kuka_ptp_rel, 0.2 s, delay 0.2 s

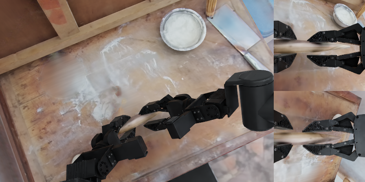R joints -26 -61 74 -111 -4 8 17, 316 -76 107, 23 67 -71, 94 5 35, 32. L joints 10 22 -38 -116 -49 27 -47, 313 -20 107, 35 -55 -76, -92 -5 -39, 32. Camera 188 5 1090, 21 -9 -97, -39 -92 0

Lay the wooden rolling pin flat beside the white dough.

R: PTP_REL {A1 0.12, A2 -5.12, A3 -0.86, A4 -5.13, A5 -1.93, A6 0.19, A7 0.14}
R: GRIP(64.6)
L: PTP_REL {A1 1.71, A2 -1.46, A3 1.58, A4 1.25, A5 1.73, A6 2.04, A7 1.20}
L: GRIP(0.0)
